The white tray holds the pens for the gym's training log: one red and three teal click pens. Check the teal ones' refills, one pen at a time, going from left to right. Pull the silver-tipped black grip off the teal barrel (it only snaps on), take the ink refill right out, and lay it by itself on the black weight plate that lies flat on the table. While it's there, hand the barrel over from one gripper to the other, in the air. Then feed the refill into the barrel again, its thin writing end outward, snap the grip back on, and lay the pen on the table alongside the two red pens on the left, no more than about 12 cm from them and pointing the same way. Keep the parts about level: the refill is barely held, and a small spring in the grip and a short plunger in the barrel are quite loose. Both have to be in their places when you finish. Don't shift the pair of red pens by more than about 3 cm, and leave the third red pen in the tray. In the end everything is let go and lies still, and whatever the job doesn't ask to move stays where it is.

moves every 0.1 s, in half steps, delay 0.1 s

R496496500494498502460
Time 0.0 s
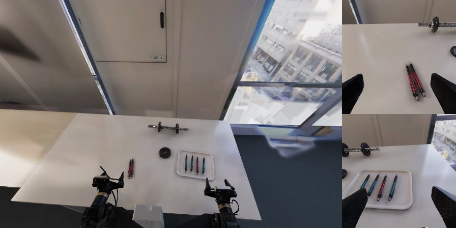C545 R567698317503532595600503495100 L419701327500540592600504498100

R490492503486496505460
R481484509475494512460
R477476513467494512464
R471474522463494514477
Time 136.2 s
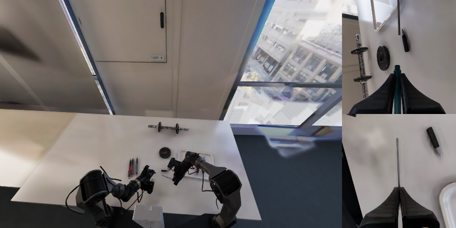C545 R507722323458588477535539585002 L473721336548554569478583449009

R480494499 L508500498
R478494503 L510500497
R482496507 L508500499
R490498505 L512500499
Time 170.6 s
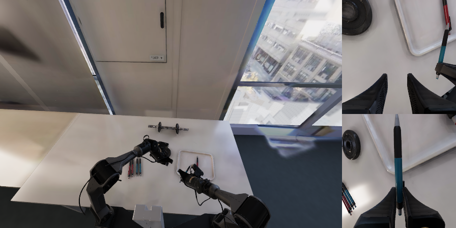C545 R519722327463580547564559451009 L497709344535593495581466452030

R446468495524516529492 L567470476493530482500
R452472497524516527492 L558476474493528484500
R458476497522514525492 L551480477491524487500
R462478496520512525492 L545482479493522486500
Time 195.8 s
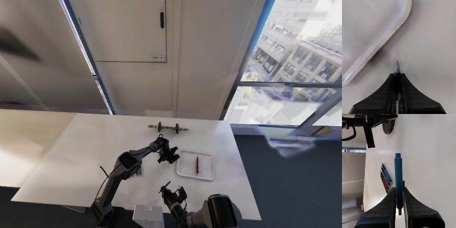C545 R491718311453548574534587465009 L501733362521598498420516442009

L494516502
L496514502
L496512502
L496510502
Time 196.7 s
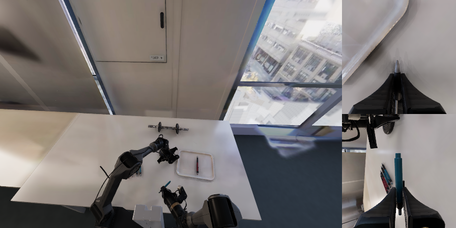C545 R491718311453548574534587465009 L500735362520598497419514443009

hold
hold
hold
hold
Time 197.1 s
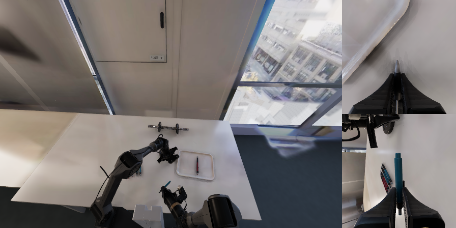C545 R491718311453548574534587465009 L500735362521598497420515442009

hold
L502502494
L505502490
L509502485
L511502481
L511502479
L513502479
L513498481
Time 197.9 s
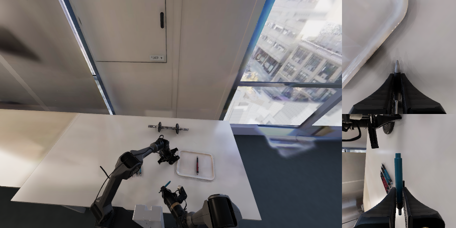C545 R491718311453548574534587465009 L501736360520598495419514443009

L513496483
L509494487
L506494494
L504494498
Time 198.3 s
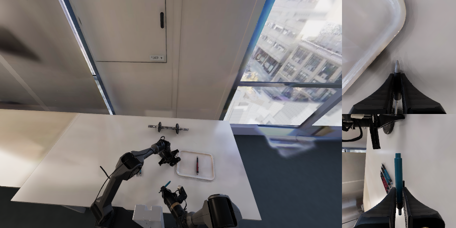C545 R491718311453548574534587465009 L503736357519598494419513443009

L504494498
L504494498
L504494500
L502494500
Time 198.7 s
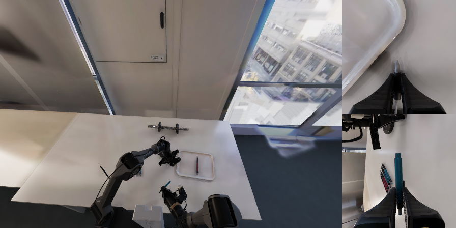C545 R491718311453548574534587465009 L503736357520598495419513443009

L502496500
hold
hold
hold
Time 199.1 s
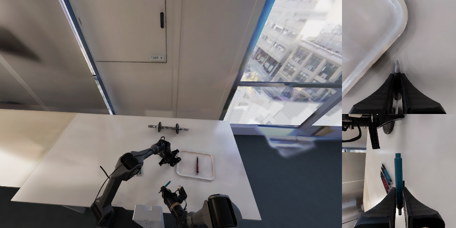C545 R491718311453548574534587465009 L503735357520598496420514442009

hold
L498492500
L498484500
L498474500
L498468500
L498464500
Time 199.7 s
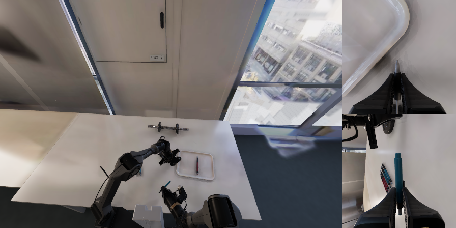C545 R491718311453548574534587465009 L504732357521598497420515442009

L498462502
L493468510
L487476517
L480488525
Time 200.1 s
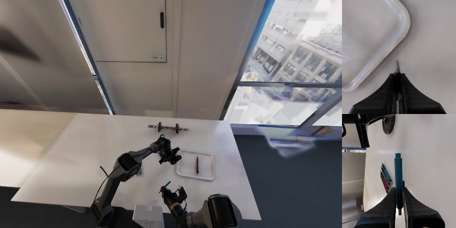C545 R491718311453548574534587465009 L504728358521598496420515442009

L476498530
L480512525
L485526515
L491528509
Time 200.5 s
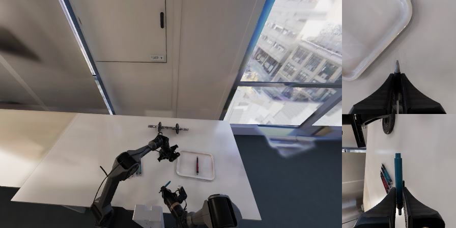C545 R491718311453548574534587465009 L501727362521598497420516442009

L494530504
L494530504
L494530502
L494526502
